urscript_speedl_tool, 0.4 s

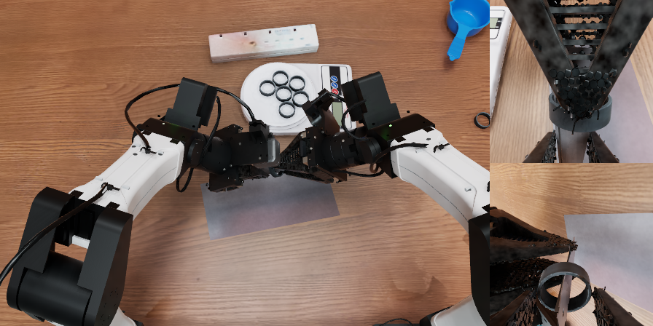R 50 794 273, -79 61 -2, 61 79 -2, 31. L 15 813 277, 72 70 3, 2 2 -100, 17. Camera 901, -1 94 33, 100 1 0

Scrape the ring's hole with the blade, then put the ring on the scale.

speedl(in_tool([-0.001, 0.001, -0.001, 0.00, 0.01, 0.01]), a=5) # right
rq_move(255) # right
speedl(in_tool([-0.001, 0.017, -0.009, 0.00, 0.00, -0.01]), a=5) # left
rq_move(255) # left
